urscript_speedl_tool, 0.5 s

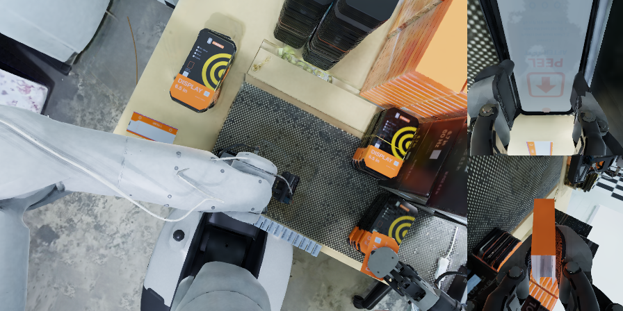R 293 542 -219, -66 48 58, -50 -85 15, 14. L 21 680 -63, 0 100 0, -37 0 -93, 51. Camera 708, 0 100 -3, 100 0 0

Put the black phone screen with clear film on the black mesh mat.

speedl(in_tool([0.000, 0.000, 0.000, 0.00, 0.00, 0.00]), a=5) # right
rq_move(234) # right
speedl(in_tool([-0.003, 0.002, 0.014, -0.01, 0.00, 0.00]), a=5) # left
rq_move(116) # left
